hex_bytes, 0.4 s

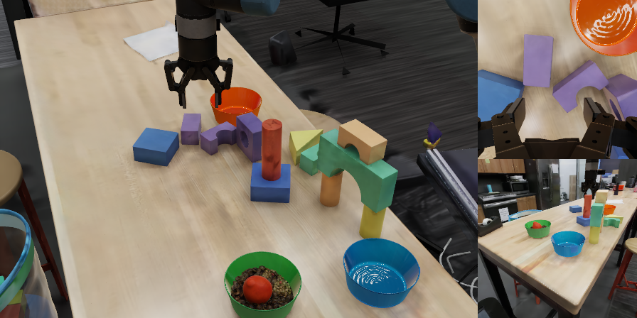R -81 614 1020, 0 100 0, 100 0 5, 58. Camera 729, 0 60 80, 100 0 0

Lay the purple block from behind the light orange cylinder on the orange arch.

8647C08708017FF82451E
